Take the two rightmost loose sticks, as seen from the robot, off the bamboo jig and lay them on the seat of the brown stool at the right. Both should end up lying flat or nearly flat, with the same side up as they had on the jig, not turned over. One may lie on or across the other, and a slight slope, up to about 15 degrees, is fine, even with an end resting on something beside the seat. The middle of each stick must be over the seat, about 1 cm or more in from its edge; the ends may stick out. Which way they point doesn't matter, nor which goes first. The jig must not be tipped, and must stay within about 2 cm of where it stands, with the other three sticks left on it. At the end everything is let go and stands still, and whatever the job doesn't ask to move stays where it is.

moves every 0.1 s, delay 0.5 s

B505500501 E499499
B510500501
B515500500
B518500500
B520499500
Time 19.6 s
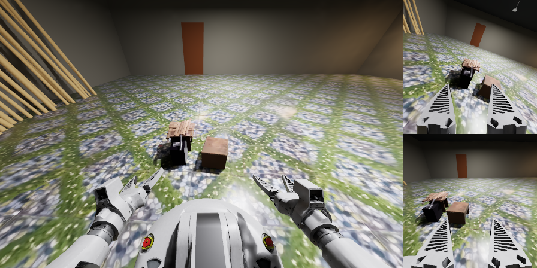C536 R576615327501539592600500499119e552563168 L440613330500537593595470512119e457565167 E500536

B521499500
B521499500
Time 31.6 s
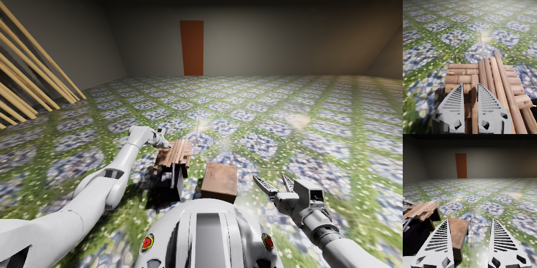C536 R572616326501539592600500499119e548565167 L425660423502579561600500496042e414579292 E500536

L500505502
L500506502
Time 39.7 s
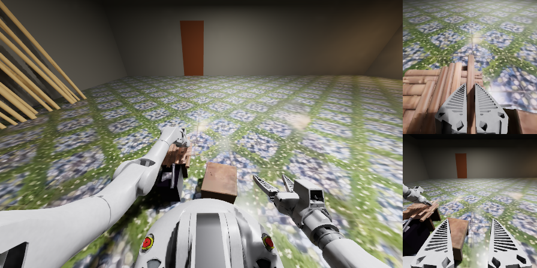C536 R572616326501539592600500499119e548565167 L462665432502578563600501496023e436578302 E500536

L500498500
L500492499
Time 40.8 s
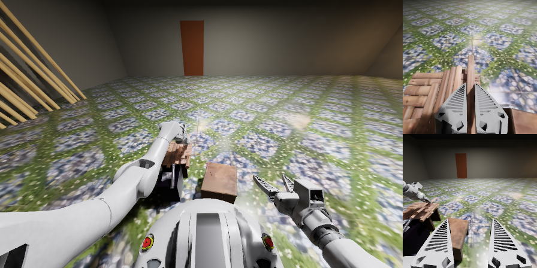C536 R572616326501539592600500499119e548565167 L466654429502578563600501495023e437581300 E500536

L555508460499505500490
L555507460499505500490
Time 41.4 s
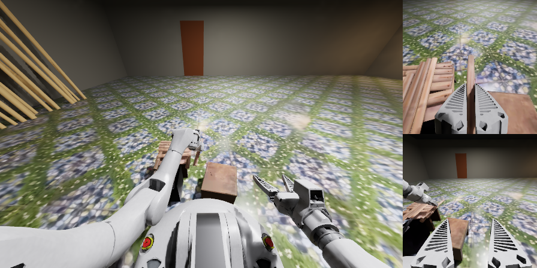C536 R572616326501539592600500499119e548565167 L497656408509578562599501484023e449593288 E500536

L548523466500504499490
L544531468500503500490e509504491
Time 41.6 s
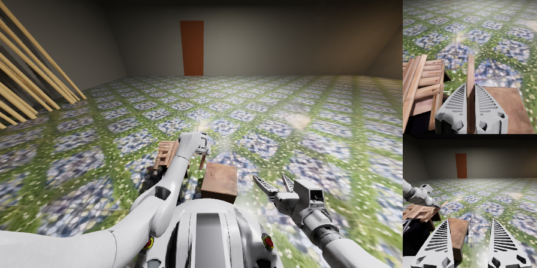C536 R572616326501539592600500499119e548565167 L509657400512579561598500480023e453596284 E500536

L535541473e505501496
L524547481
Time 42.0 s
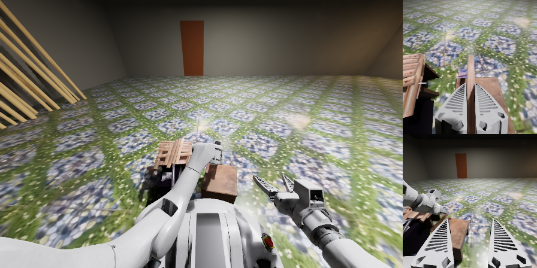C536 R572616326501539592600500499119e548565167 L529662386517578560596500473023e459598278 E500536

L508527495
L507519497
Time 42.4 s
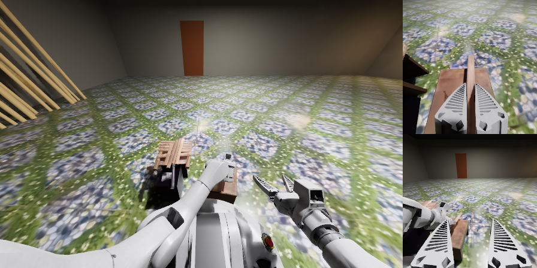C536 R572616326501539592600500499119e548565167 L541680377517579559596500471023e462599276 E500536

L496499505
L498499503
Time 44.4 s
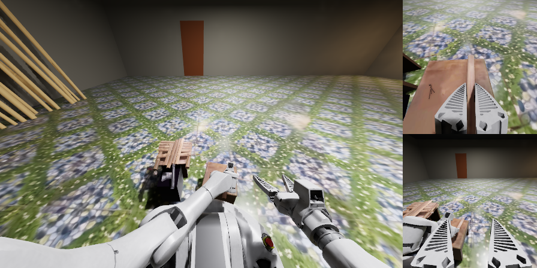C536 R572616326501539592600500499119e548565167 L544691375518579559596500471023e463597279 E500536

hold
hold
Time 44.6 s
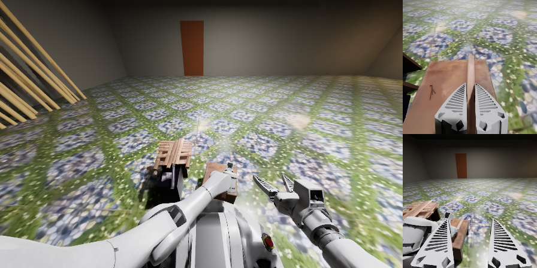C536 R572616326501539592600500499119e548565167 L544691376517578560596500472023e462596280 E500536

hold
hold
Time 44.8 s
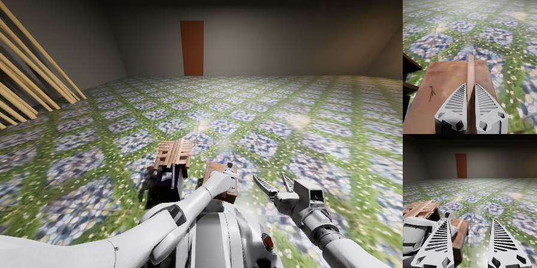C536 R572616326501539592600500499119e548565167 L544691376518578560596500472023e462596281 E500536

hold
hold
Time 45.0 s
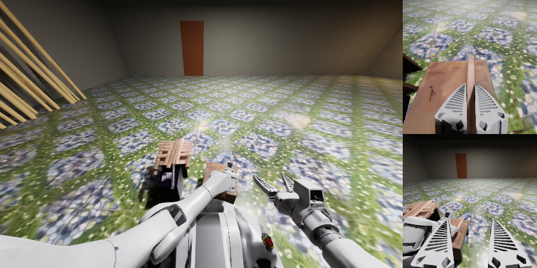C536 R572616326501539592600500499119e548565167 L544691377518578560596500472023e462596281 E500536

L500500500500500500521
L500500500500500500521
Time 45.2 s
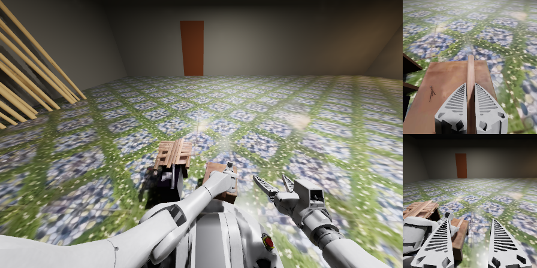C536 R572616326501539592600500499119e548565167 L544691376517578560596500472023e462596281 E500536

L499495500500500500514
L498489501
L495479502
L493471502
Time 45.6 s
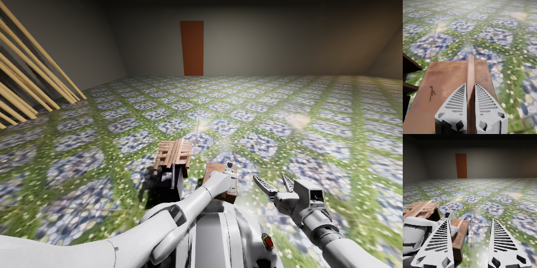C536 R572616326501539592600500499119e548565167 L544691376517578560596500472028e462596280 E500536

L487460505e484503501
L481453507e484503501
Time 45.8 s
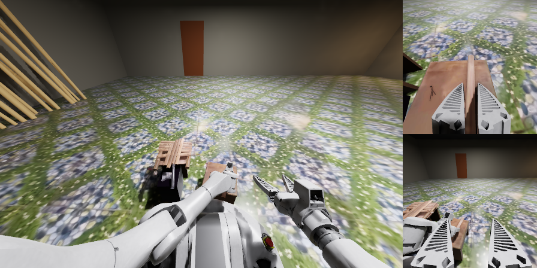C536 R572616326501539592600500499119e548565167 L544690377518578561596500472041e462596280 E500536

L467451516
L460455518500499500500
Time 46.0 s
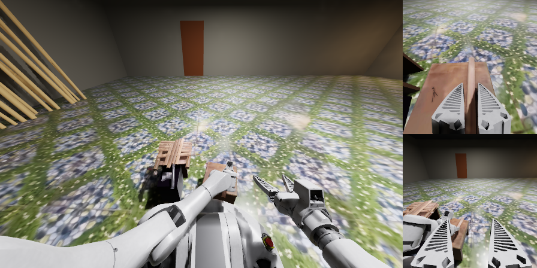C536 R572616326501539592600500499119e548565167 L543686377517578561596500473041e461597280 E500536

L449467523500497501500
L445475526500496501500
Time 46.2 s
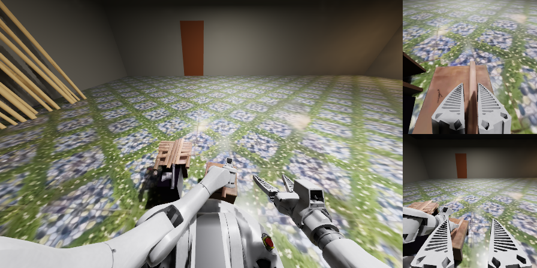C536 R572616326501539592600500499119e548565167 L541679378518578560596499473041e458598279 E500536

L441485528500496501500
L440490529500496501500
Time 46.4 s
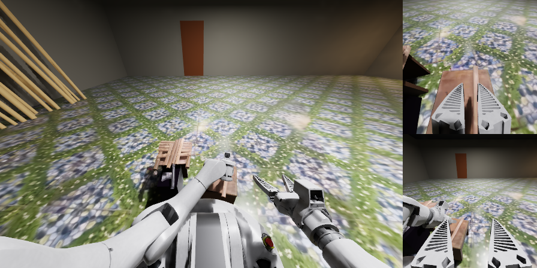C536 R572616326501539592600500499119e548565167 L535668381518578560596499473041e455598280 E500536

L440494529500496501500e474494508
L440494529500497501500e473491509
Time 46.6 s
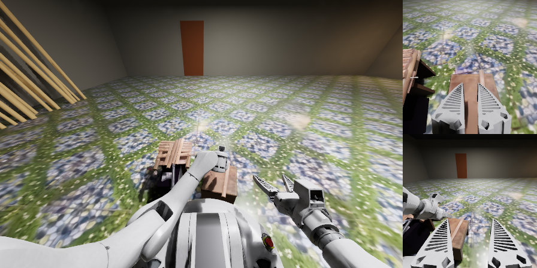C536 R572616326501539592600500499119e548565167 L524661386516578561597499476041e450598280 E500536

L439497529500497501500
L437499530500496501500
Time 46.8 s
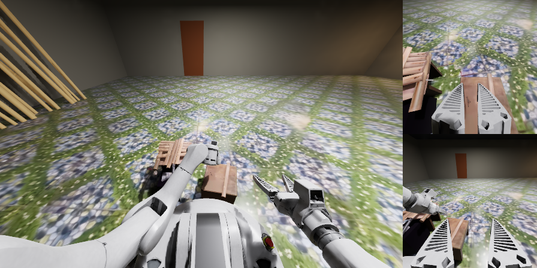C536 R572616326501539592600500499119e548565167 L512658391513578561598500479041e445597282 E500536

L438501529500496501500
L440502530500496500500
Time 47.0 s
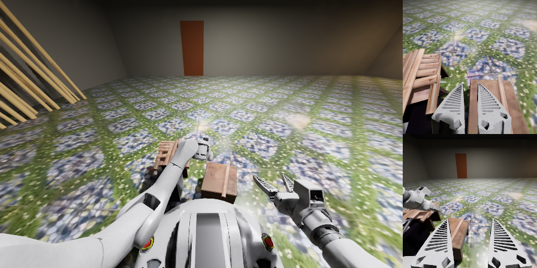C536 R572616326501539592600500499119e548565167 L500657397511578561598500483041e440596283 E500536

L448503526e469476513
L454502523501498501500e474477512
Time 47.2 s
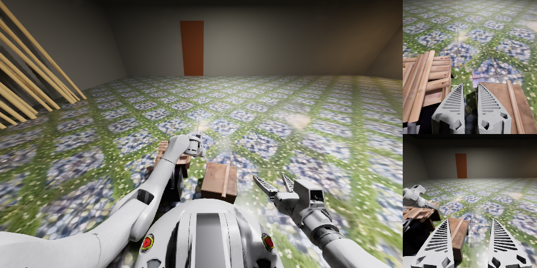C536 R572616326501539592600500499119e548565167 L488656403510578561599500485041e434594285 E500536

L465501518
L476501513500498500500
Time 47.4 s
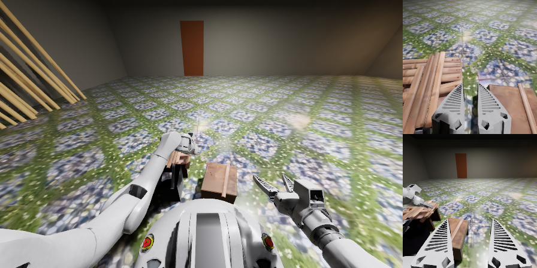C536 R572616326501539592600500499119e548565167 L476657408508579561599500487041e428591287 E500536

L489500507
L497498503
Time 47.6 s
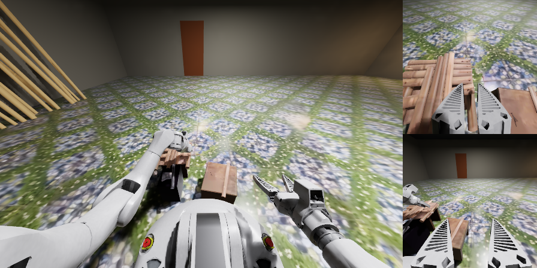C536 R572616326501539592600500499119e548565167 L465658413507579561599499489041e423587289 E500536

L501498502
hold
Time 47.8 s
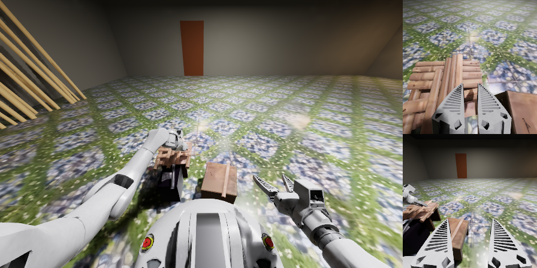C536 R572616326501539592600500499119e548565167 L458659416506579562600500490041e419583291 E500536

hold
hold
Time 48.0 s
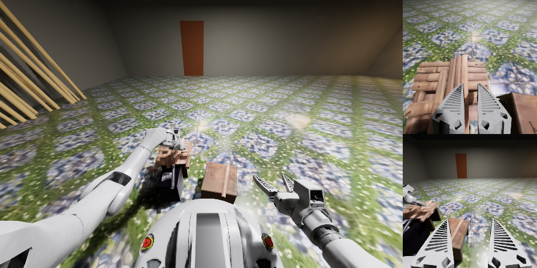C536 R572616326501539592600500499119e548565167 L455659418505579561600500492041e418582292 E500536

hold
hold
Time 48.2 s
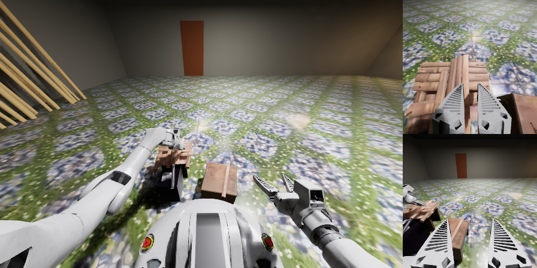C536 R572616326501539592600500499119e548565167 L455659418505579561600500492041e418582292 E500536

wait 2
L500504505
L500508510500498500500
L498508513501497500500
L501507512501498500500
L501507507
L502506503
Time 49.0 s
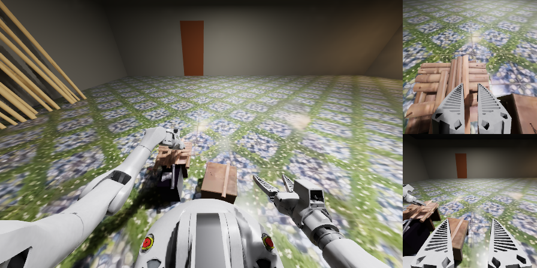C536 R572616326501539592600500499119e548565167 L455659419505579561600500491041e418581293 E500536

L502506500
L503505500
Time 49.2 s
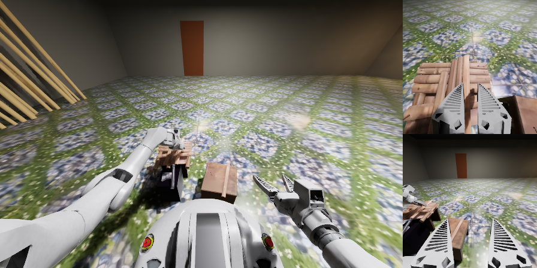C536 R572616326501539592600500499119e548565167 L454661421504578562600500494041e419580294 E500536

L507504499
L510503499
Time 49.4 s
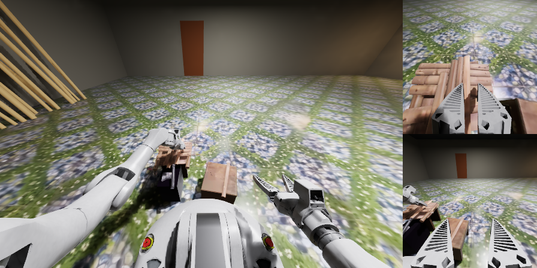C536 R572616326501539592600500499119e548565167 L454662423503578562600500495041e420580295 E500536

L512502498
L512502498
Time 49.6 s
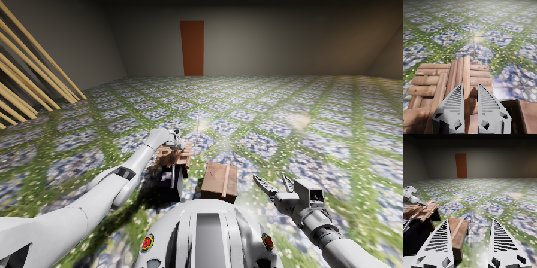C536 R572616326501539592600500499119e548565167 L455663423503578562600500495041e421580296 E500536

L509500498
L504498498
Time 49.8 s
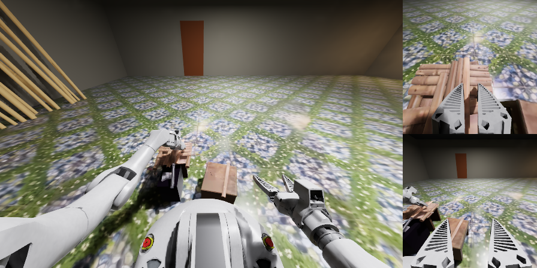C536 R572616326501539592600500499119e548565167 L456664423503578563600500495041e422580296 E500536

L501495498
L500492498
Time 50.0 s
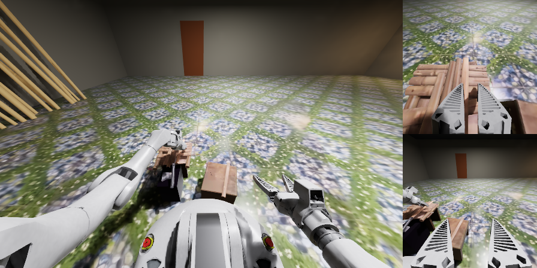C536 R572616326501539592600500499119e548565167 L458663424503578563600500495042e423580296 E500536

L491495499
L481498500
